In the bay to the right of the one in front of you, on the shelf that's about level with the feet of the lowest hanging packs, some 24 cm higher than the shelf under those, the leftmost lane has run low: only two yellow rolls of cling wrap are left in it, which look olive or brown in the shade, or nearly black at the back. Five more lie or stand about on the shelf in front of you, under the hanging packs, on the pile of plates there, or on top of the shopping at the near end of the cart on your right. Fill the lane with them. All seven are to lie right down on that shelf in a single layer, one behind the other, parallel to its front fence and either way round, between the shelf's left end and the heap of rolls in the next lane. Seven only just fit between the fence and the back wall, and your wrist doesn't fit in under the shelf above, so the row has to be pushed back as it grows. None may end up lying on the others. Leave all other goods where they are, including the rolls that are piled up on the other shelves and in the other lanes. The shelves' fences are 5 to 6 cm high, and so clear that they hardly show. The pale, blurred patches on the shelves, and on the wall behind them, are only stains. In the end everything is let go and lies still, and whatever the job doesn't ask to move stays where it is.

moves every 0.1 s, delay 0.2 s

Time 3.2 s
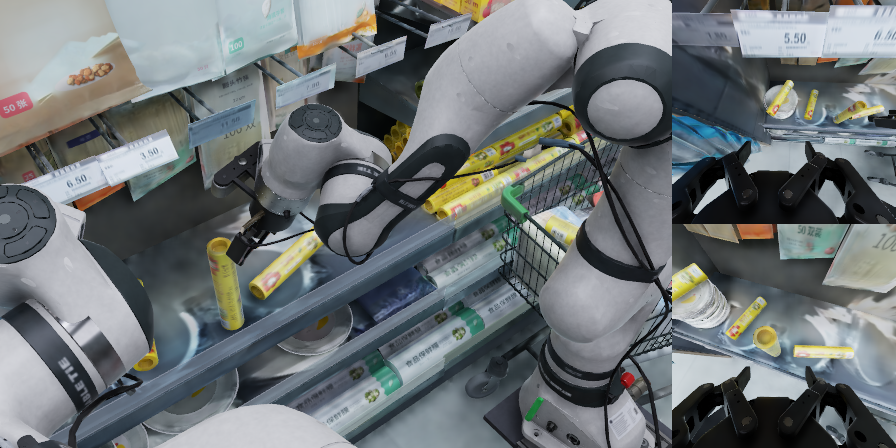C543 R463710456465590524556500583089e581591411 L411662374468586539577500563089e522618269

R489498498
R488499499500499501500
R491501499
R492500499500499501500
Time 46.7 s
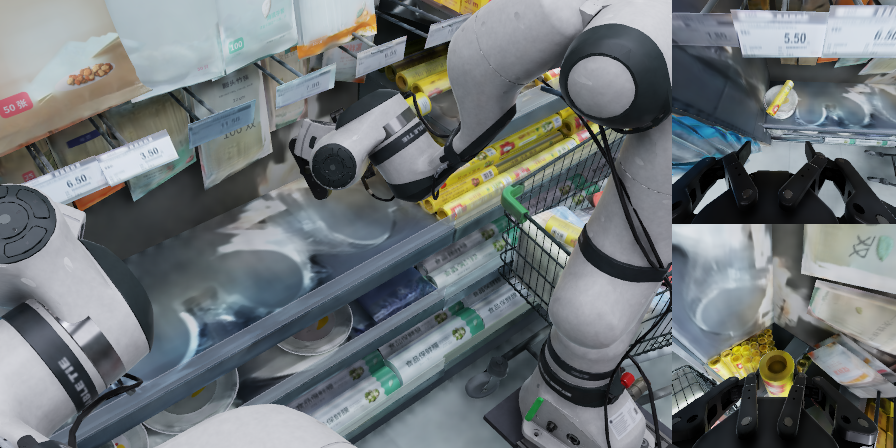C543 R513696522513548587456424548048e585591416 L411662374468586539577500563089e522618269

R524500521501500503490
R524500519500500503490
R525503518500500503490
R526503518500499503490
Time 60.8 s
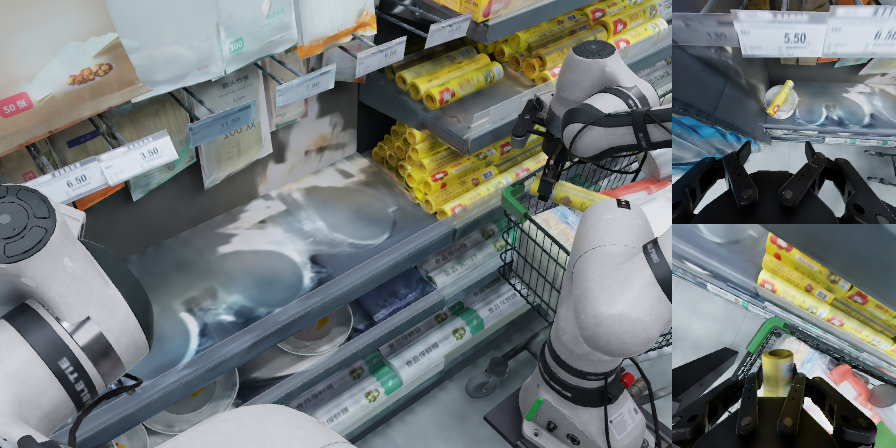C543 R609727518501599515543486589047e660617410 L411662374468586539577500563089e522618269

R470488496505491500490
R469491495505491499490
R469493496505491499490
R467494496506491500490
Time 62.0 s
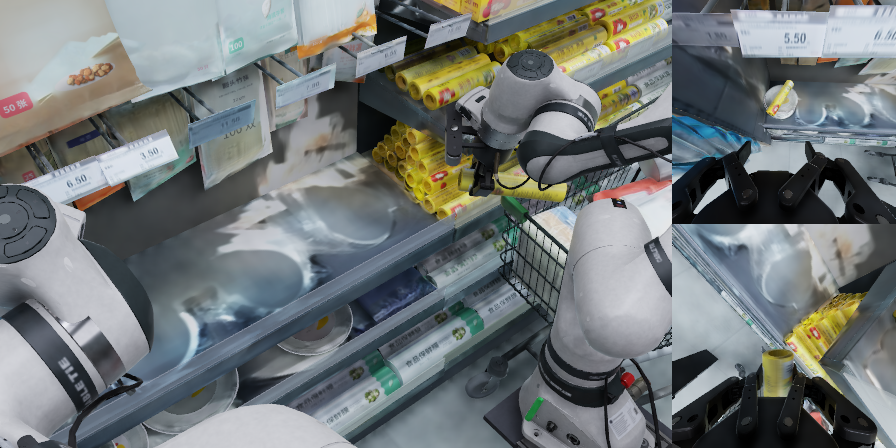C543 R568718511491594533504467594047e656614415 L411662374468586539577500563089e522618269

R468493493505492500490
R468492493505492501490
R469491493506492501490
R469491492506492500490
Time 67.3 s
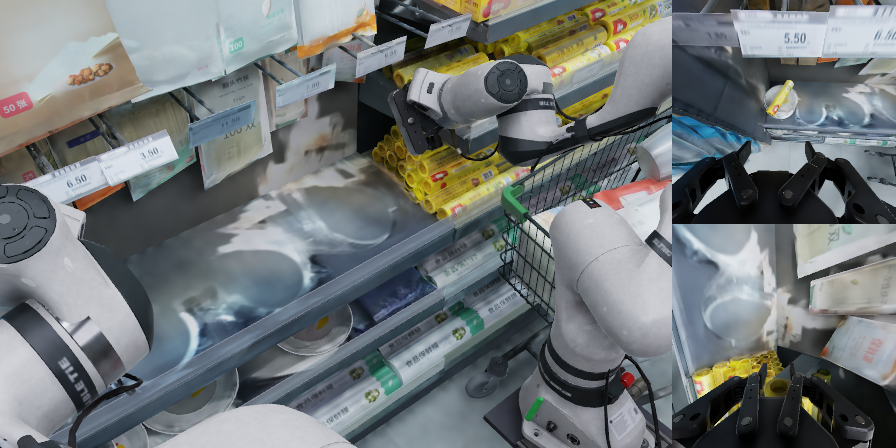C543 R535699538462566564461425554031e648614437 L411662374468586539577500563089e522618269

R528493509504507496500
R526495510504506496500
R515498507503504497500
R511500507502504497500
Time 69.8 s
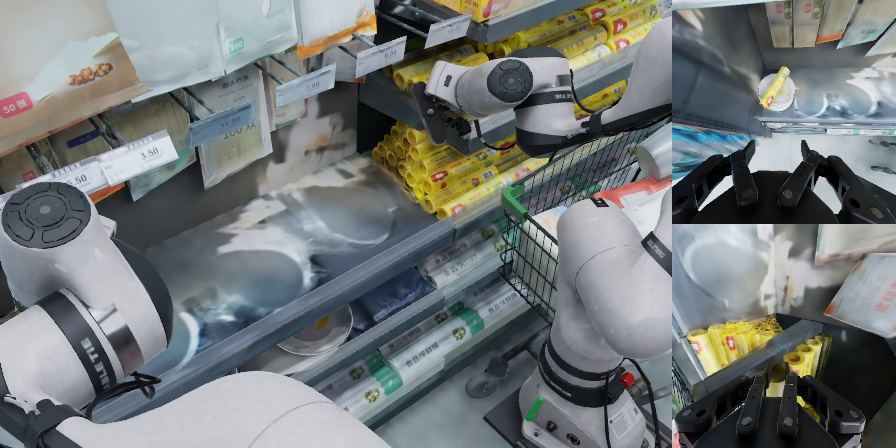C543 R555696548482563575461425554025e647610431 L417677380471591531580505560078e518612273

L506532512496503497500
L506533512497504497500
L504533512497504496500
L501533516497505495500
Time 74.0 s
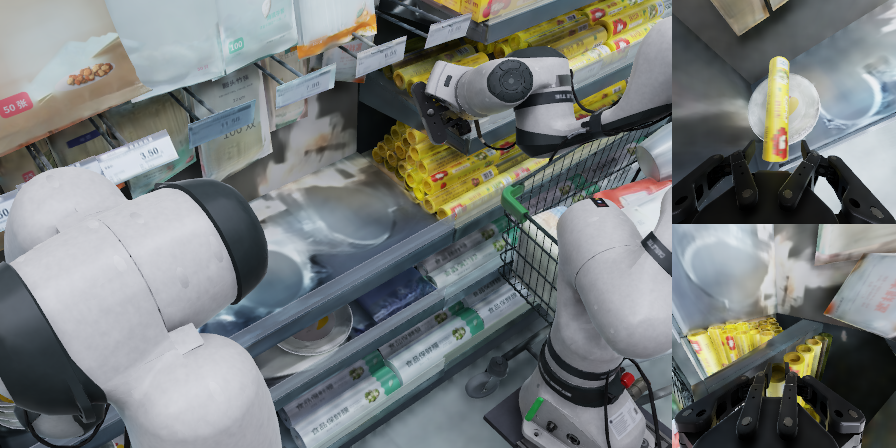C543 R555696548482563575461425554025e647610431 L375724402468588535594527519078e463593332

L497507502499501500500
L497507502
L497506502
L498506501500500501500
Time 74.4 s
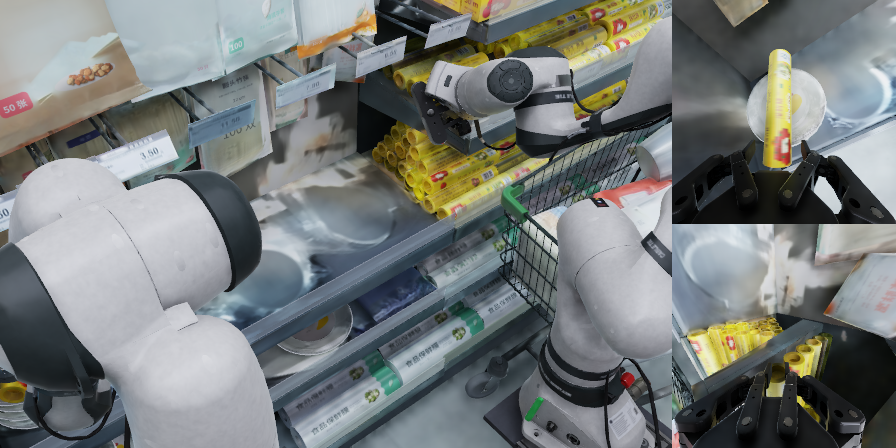C543 R555696548482563575461425554025e647610431 L373728402468588534595527518078e461595337

L498507502
L499506502499500500500
L498502502499501500460
L499499500500500500460
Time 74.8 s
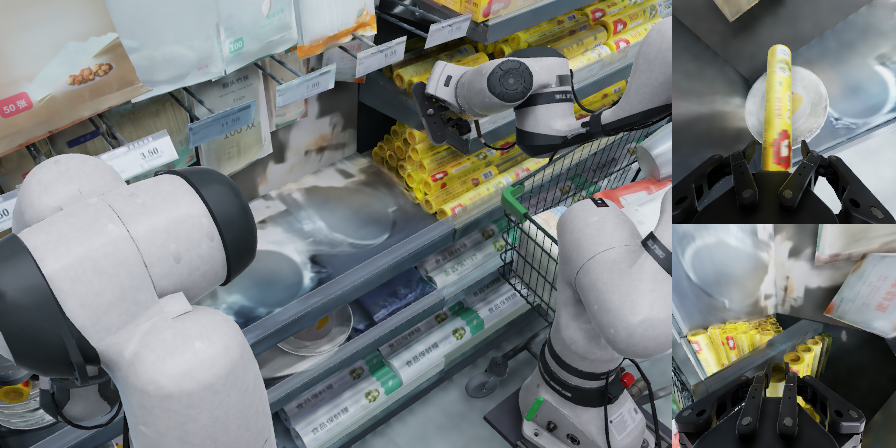C543 R555696548482563575461425554025e647610431 L373730403467588534594528518078e460596340

L502499500501500500460
L502499500500500500460
L500499500500500500460
L500500499500500500460
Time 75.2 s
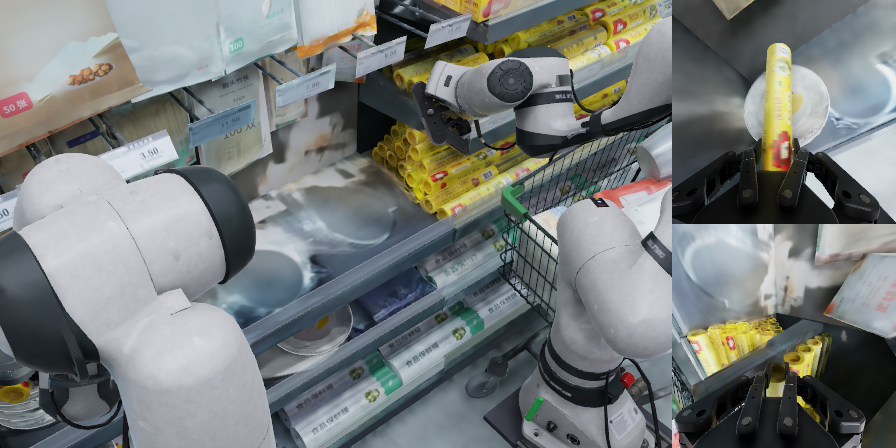C543 R555696548482563575461425554025e647610431 L373730403467588534594528518048e459596340

L501500500500500500460
L501499501500500500460
hold
hold
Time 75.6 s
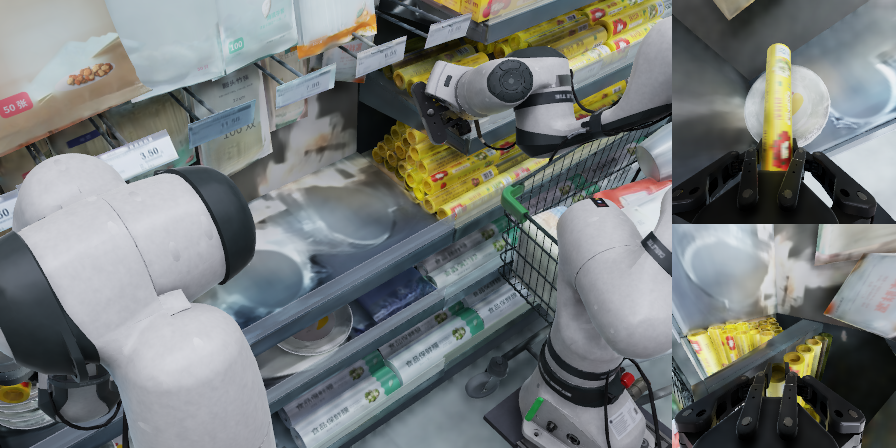C543 R555696548482563575461425554025e647610431 L373730403467588533594528518048e460596340

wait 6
L506491507504500498490
L512483515507500495490
L521483522509500492490
L525492521507499491490
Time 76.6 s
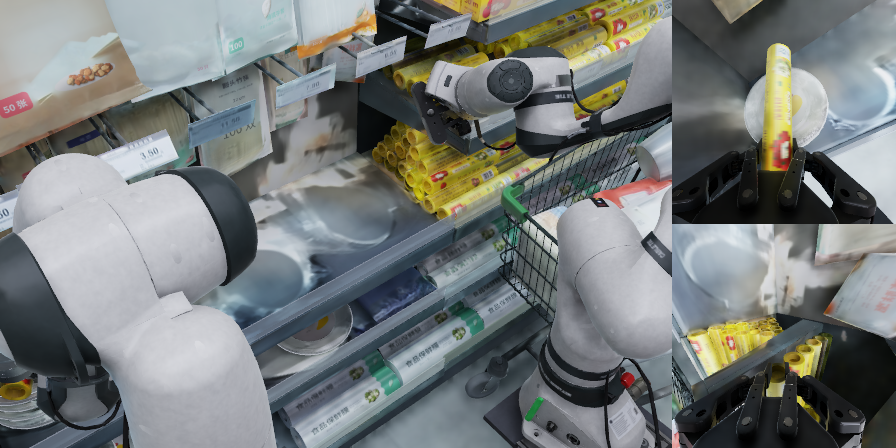C543 R555696548482563575461425554025e647610431 L375727406470588538595524519048e461595338

L528501520505498491490
L529500521505498491490
L530502519504497491490
L530504518503496492490
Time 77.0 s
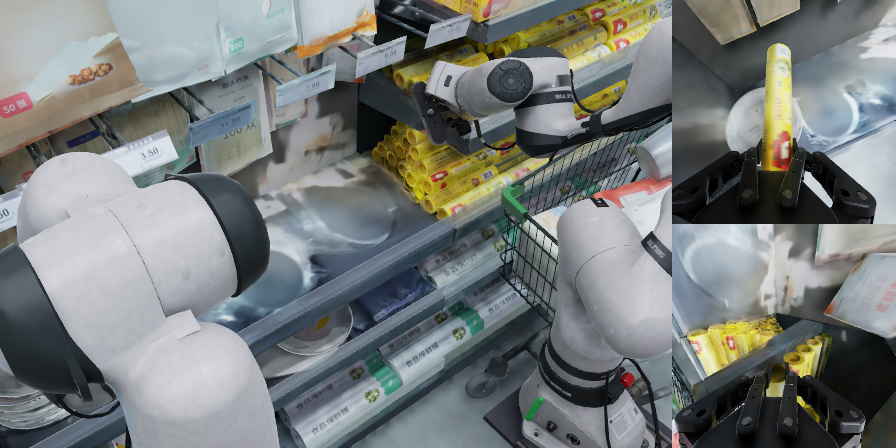C543 R555696548482563575461425554025e647610431 L386725415480587545597510523048e463593335

L529507518502495493490
L526511519501494493490
L523515520499493493490
L521517521498494494490
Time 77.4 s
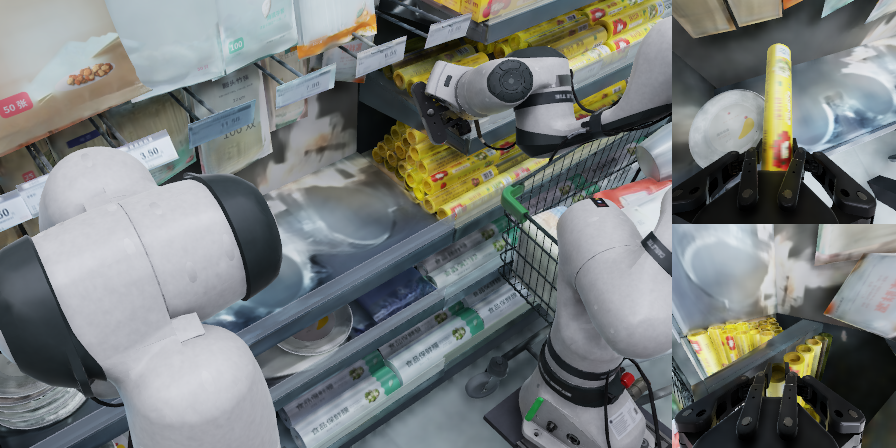C543 R555696548482563575461425554025e647610431 L399728422487588547595498530048e465594337

L519518522498493496490
L515520523497491496490
L515521524497491496490
L514521526497491498490
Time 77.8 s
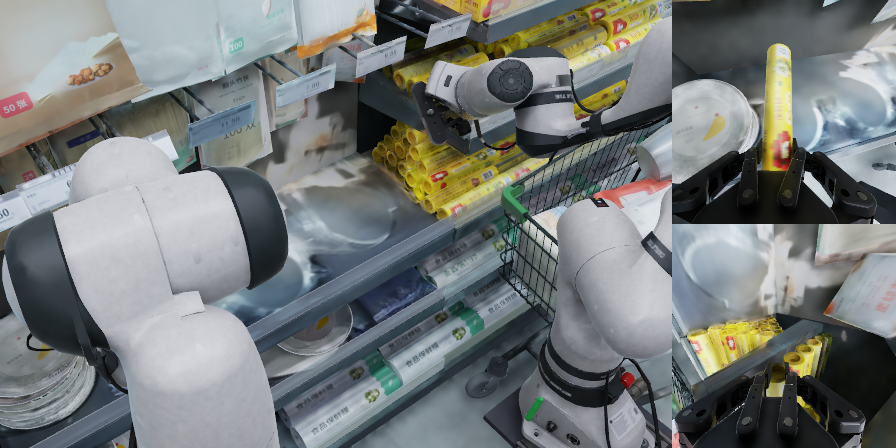C543 R555696548482563575461425554025e647610431 L407735430490590542591491541048e466597345

L514519525497490499490
L515518526497490500490
L515518524498489501490
L514517522499488503490
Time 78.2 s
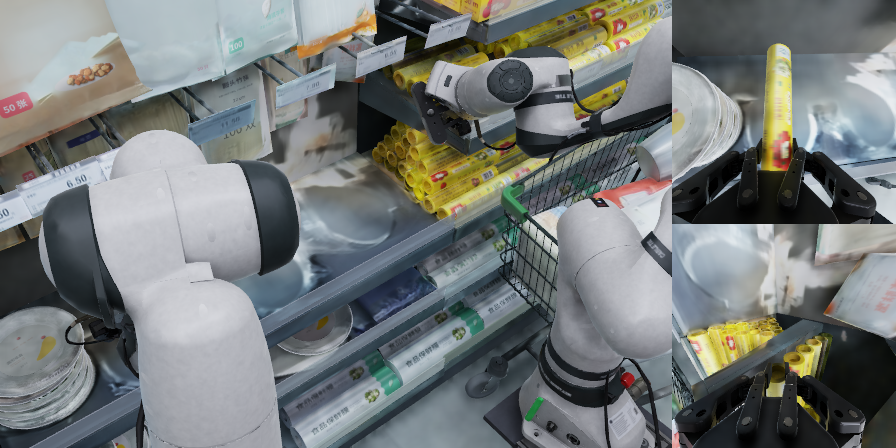C543 R555696548482563575461425554025e647610431 L414743440487592537584491553048e469603357

L517519521499488504490
L518520520499489505490
L511522514499491504490
L506522510498493503490
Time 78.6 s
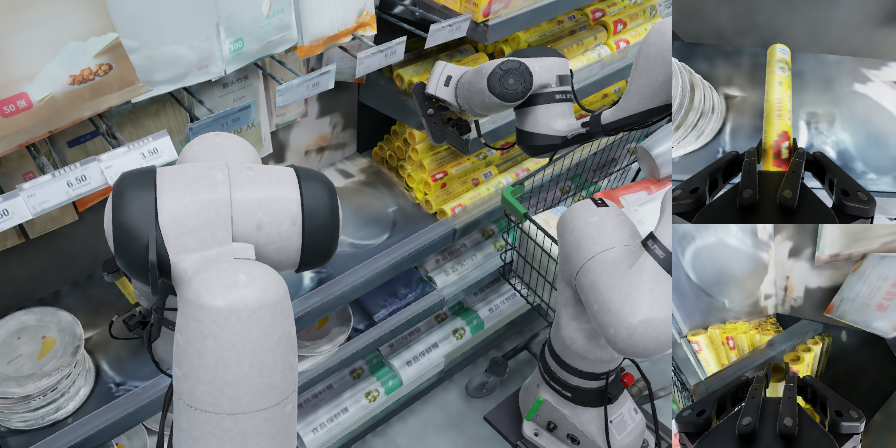C543 R555696548482563575461425554025e647610431 L422752449475591532573496568048e480612368

L500520505498496502490
L500516503498498501490
L500509500499499500524
L498503500500499500524
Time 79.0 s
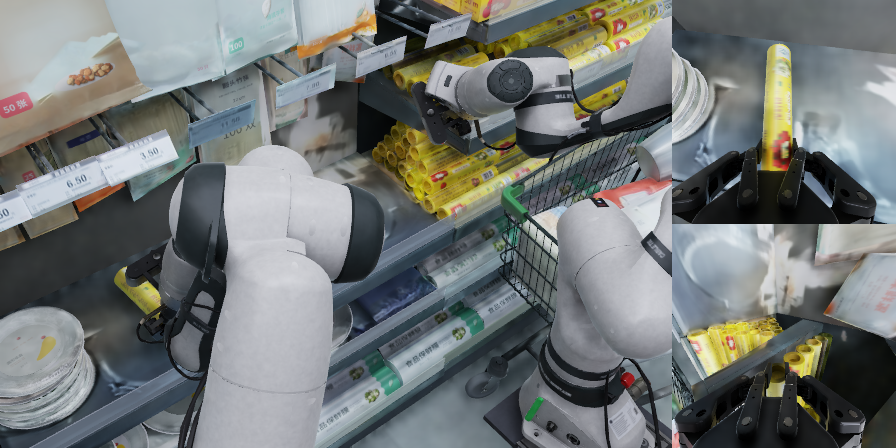C543 R555696548482563575461425554025e647610431 L424759451471591529570500572048e487618374

L500500501500500500524
L500501500500500500517
L504487497500500500507
L507473494
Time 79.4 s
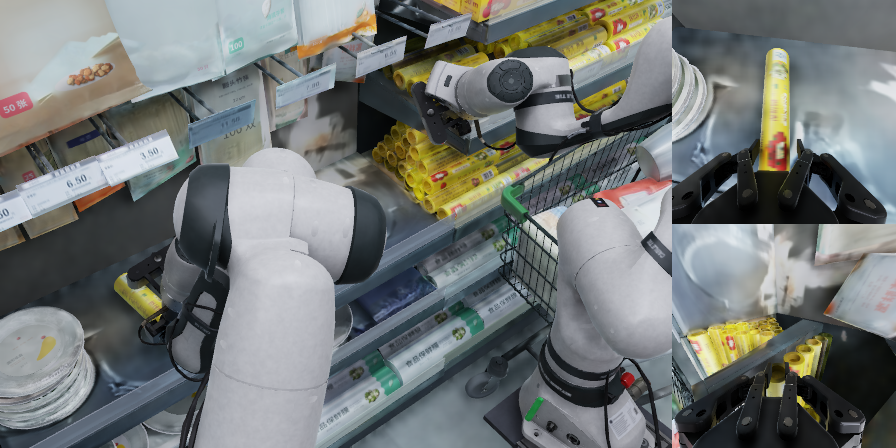C543 R555696548482563575461425554025e647610431 L423759451471591529569500572072e489617373

L509459483499500501500
L505457473498500503500
L497466467497500505500
L495474468497500506500
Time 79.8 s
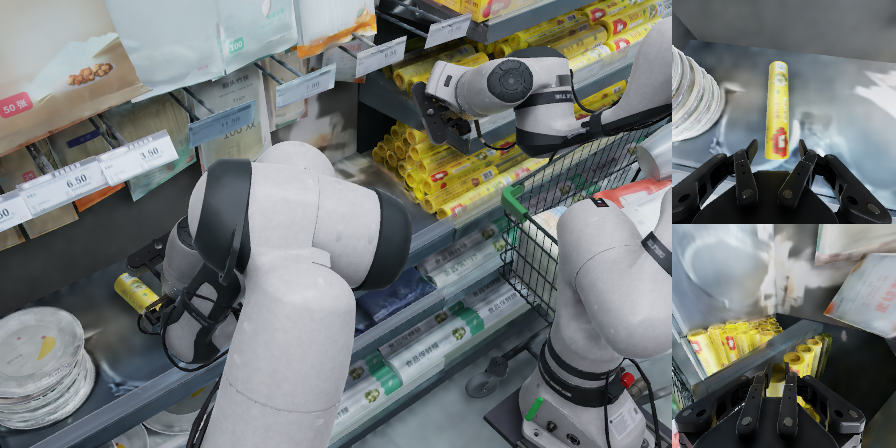C543 R555696548482563575461425554025e647610431 L425744446468590528570502572072e495611365

L491480470497499505500
L492480471497499504500
L493480472497500502500
L493480471496499502500
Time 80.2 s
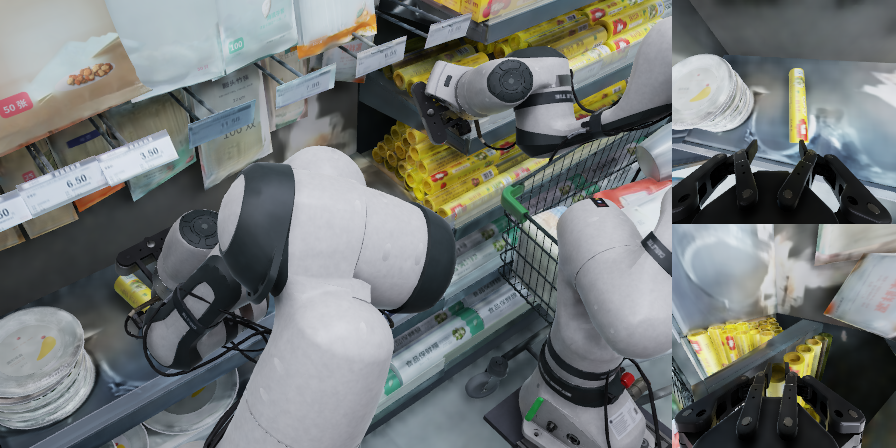C543 R555696548482563575461425554025e647610431 L422735434462589525569510572072e504605354

L494481471496499501500
L494479472496499501500
L495478470497499501500
L495476469496499501500
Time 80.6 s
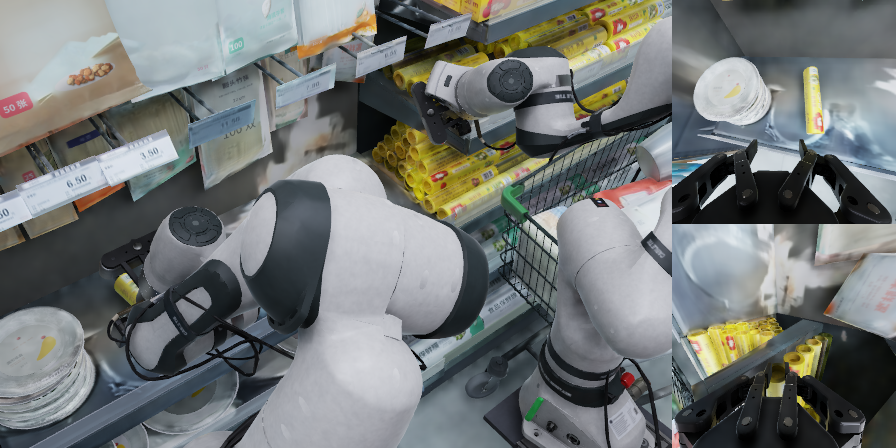C543 R555696548482563575461425554025e647610431 L419727422460589520568514572072e510603343

L497470464497500501500
L497465458497500500500
L500461455
L502461457500502500500
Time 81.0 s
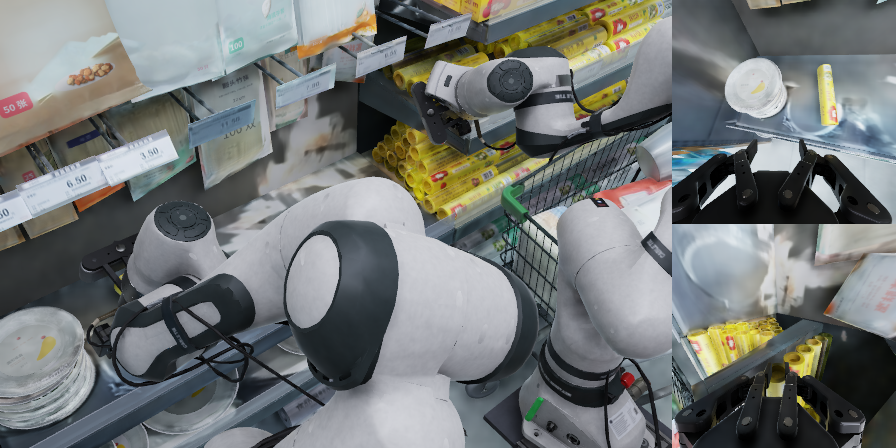C543 R555696548482563575461425554025e647610431 L417715407459590516567518572072e521604329

L503457464503503500500
L502456466505503500500
L498452474505503499500e533536470
L497451479505503499500e529534485
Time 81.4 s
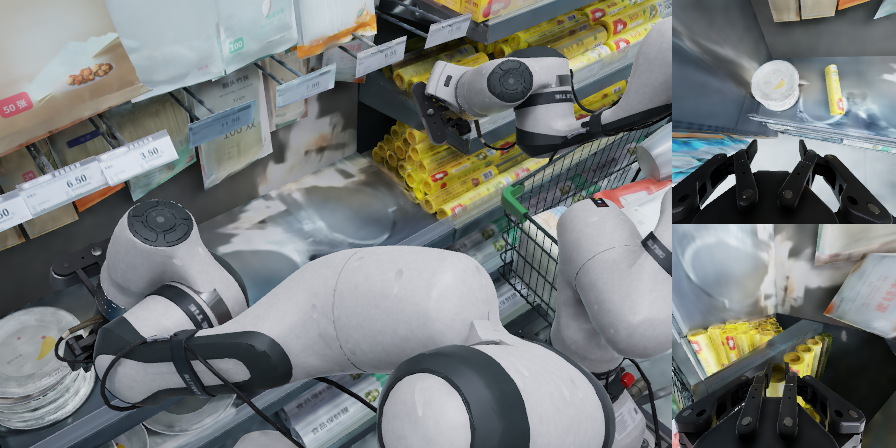C543 R555696548482563575461425554025e647610431 L417698392459589520569516571072e535613311

L496455485505503500500
L497461487505503500500
L500472489504502500500
L501476491503502500500e512517507
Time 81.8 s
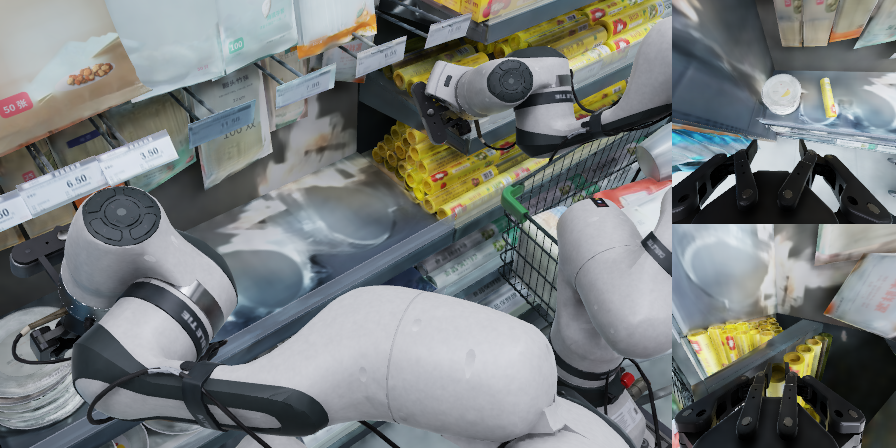C543 R555696548482563575461425554025e647610431 L415679384460587529572510569072e544625304

L501488496e510513511
L499495498
hold
L501499503
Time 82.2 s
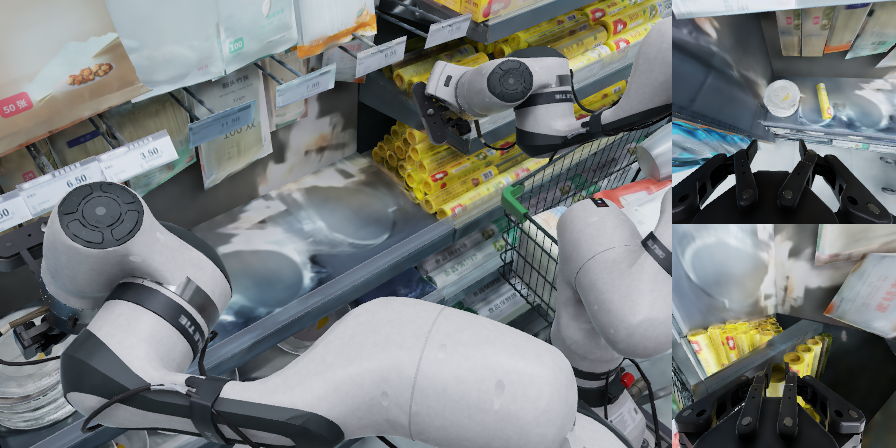C543 R555696548482563575461425554025e647610431 L416674382460587530572509569072e547628304

L500499502
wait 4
R488501493499498499500
R476503486497496499500
R469508481495493498540
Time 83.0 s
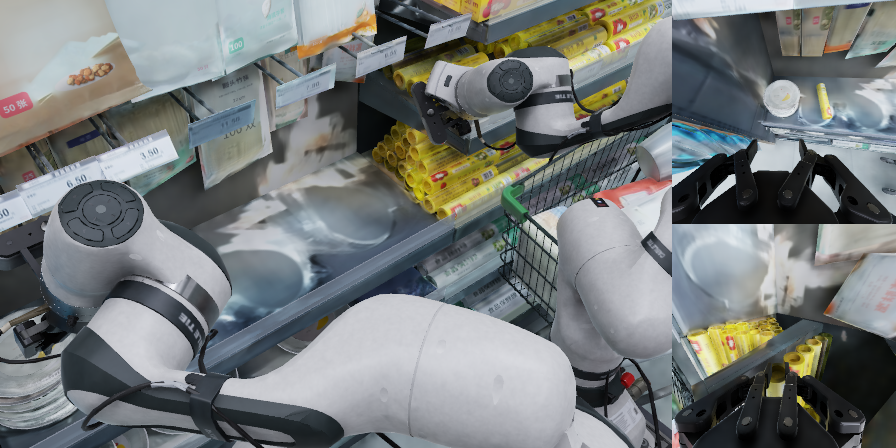C543 R552697547481564574460426554025e645609432 L416674382460586531572509568072e547628304

R473511483494491497540
R475514482493489498540
R474514482493488498540
R473514482494486497531
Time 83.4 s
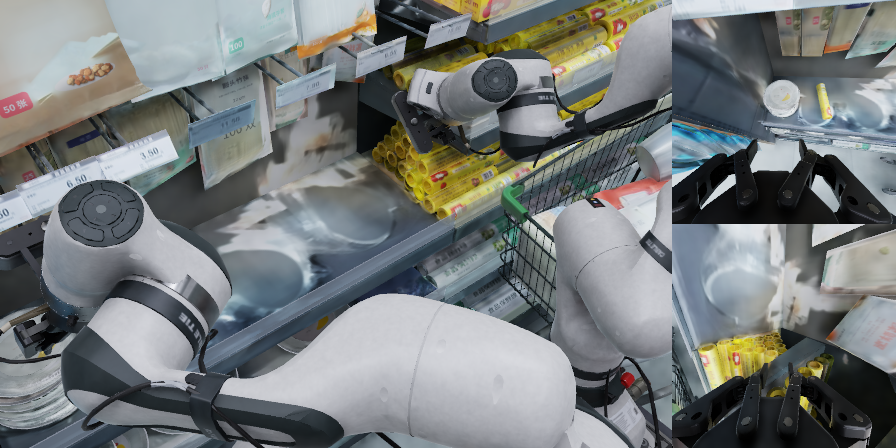C543 R542700540475570567451431554047e642608435 L416674382460586531573509568072e547628304

R473514483495485497522
R474514483495485498512
R474514482495484499500
R474513481496484499500
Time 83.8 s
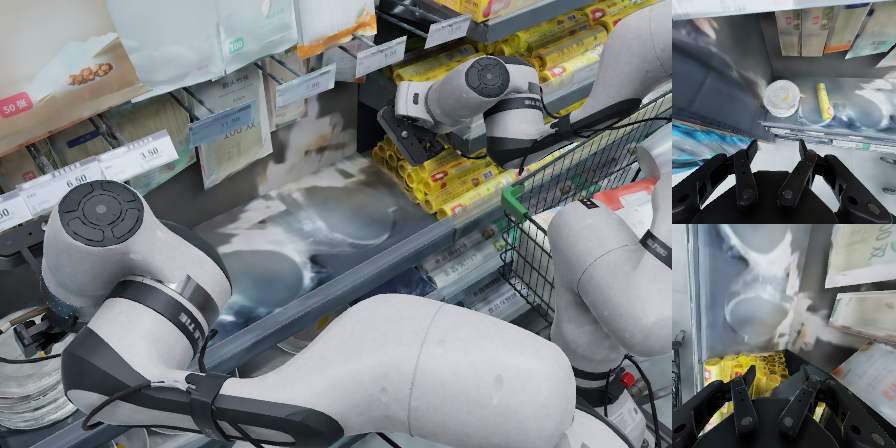C543 R530706532465576555438437547079e639609440 L416674382460586531573509568072e547628304

R474512481497484500500
R474513480498483500500
R474513480499483500500
R474513480500483500500
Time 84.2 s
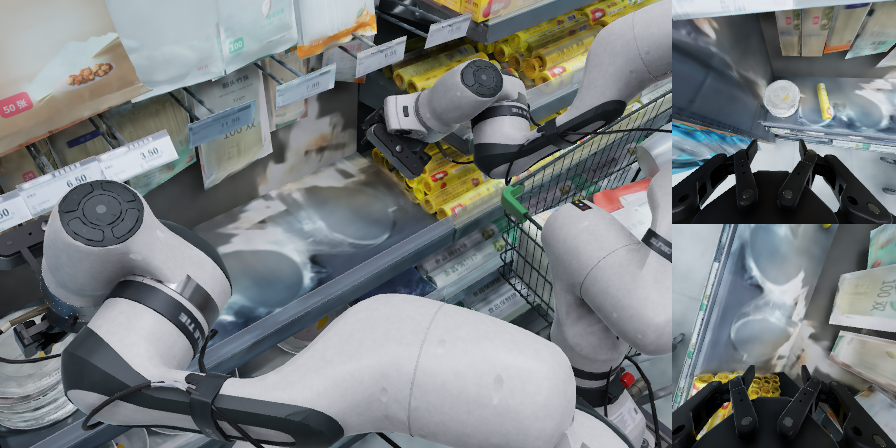C543 R519711523455578543427440532078e638612446 L416674382460586531573509568072e547628304

R474512480500483501500
R475513479500484501500
R476513479501484501500
R475513478502484502500
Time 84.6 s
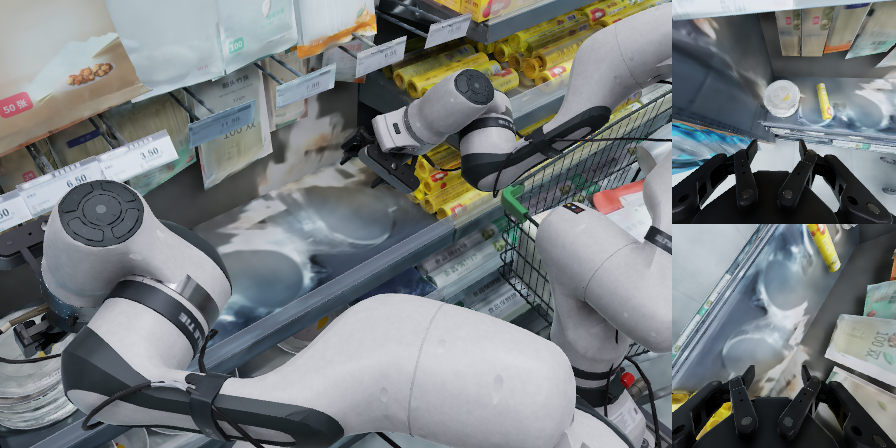C543 R509716514446578531421440514078e636617454 L416674382460586531573509568072e547628304

R475513479503484502500e498522522
R476514479503485502500
R476513479503485502500
R476513479504486503500
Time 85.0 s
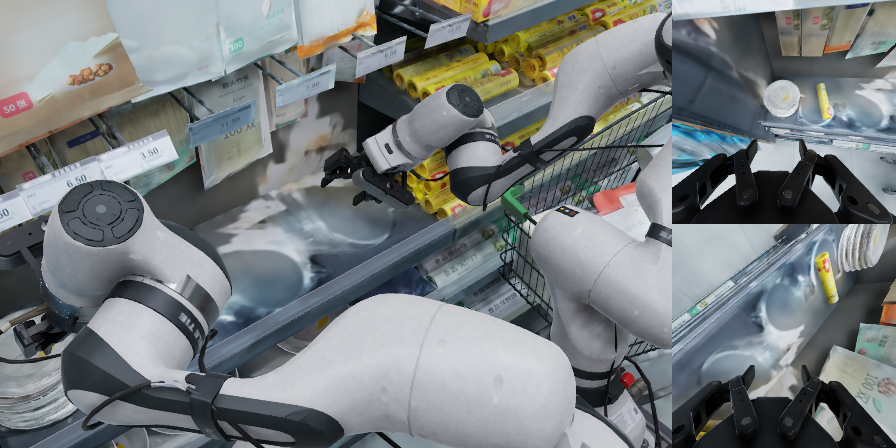C543 R497722503437576519422438490078e634625463 L416674382460586531573509568072e547628304

R475512479504487503500
R475514479503488503500
R474513479503488502500
R474513479504489502500
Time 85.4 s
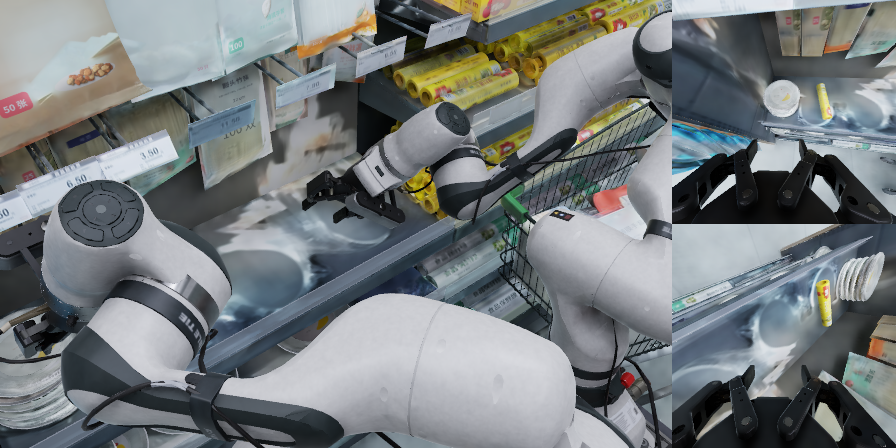C543 R489727495433573512427437475078e630632470 L416674382460586531573509568072e547628304

R474512479504491502500e489527518
R475513480504492502500e489529518
R474513480504492502500
R473512480504493501500
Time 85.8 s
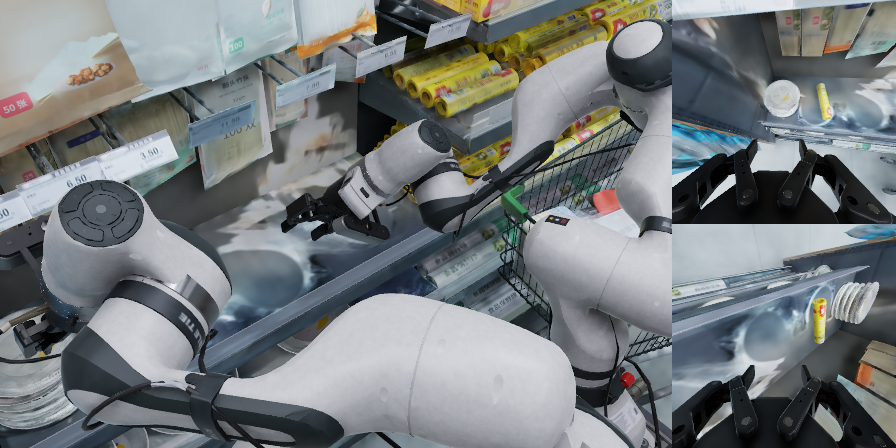C543 R478731486430571507433437461078e624640477 L416674382460586531573509568072e547628304

R472512480504494500500
R473512480504495500500
R473512480504496500500
R473511481504496500500
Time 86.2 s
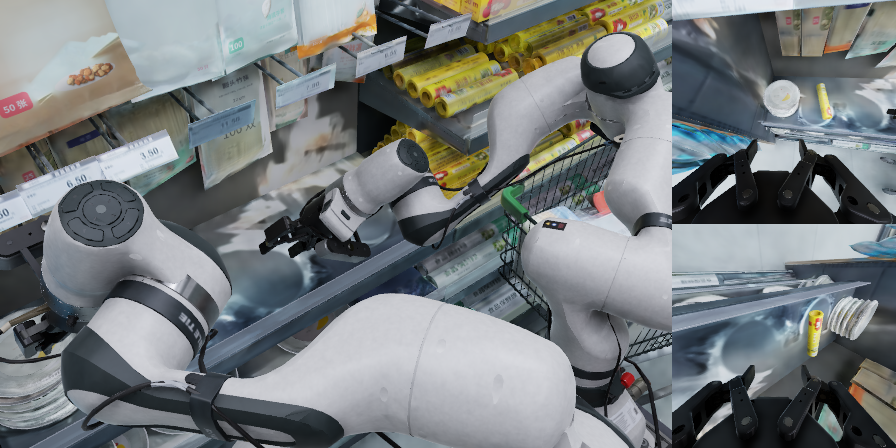C543 R467736477429570504438440450078e616648482 L416674382460586531573509568072e547628304

R472510480505497499500
R472509480505498499500
R472510479504498499500e473518506
R472511480504498499500
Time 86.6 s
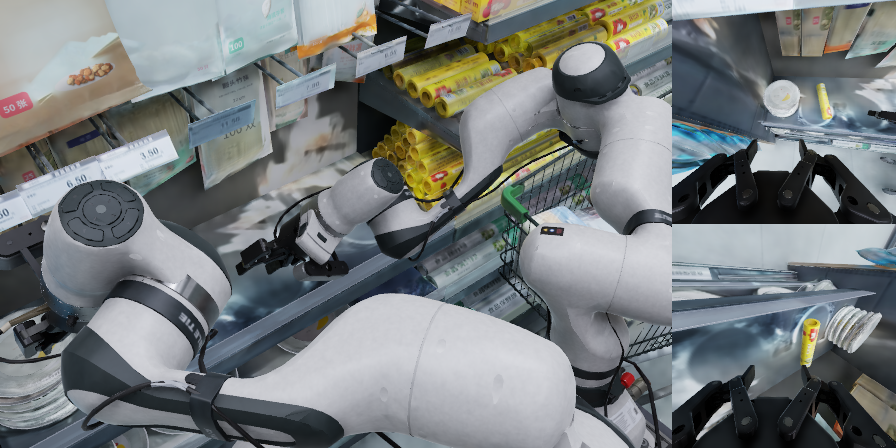C543 R456740468430571506439444443078e606654486 L416674382460586531573509568072e547628304

R472510481505499498500
R472509479505499498500
R472508479504499498500
R484506489
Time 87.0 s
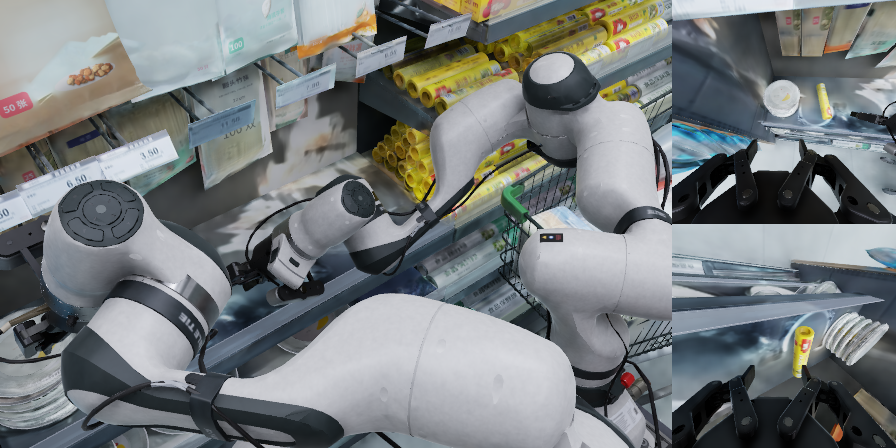C543 R445743460431572509439450438078e594659487 L416674382460586531573509568072e547628304

R487506490502500498500
R488505490503500498500
R483506485503500498500
R486505489
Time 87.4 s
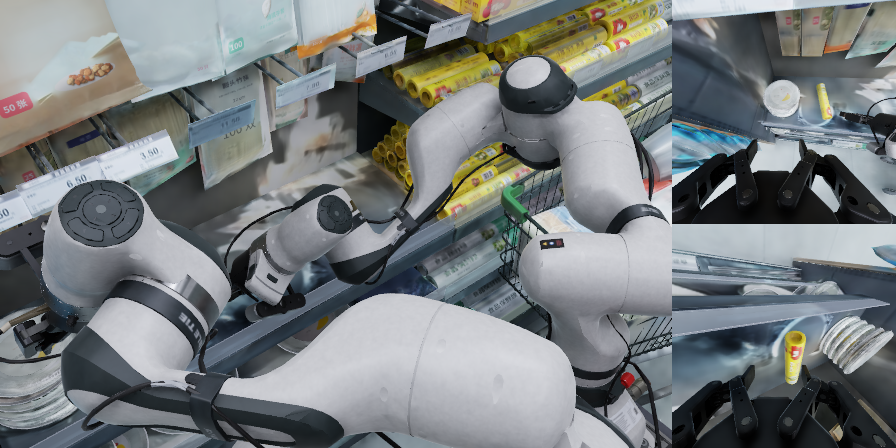C543 R439745455433573512438454436078e585660486 L416674382460586531573509568072e547628304

R492505495501500499500
R495504496
R493504493501500499500
R492504492
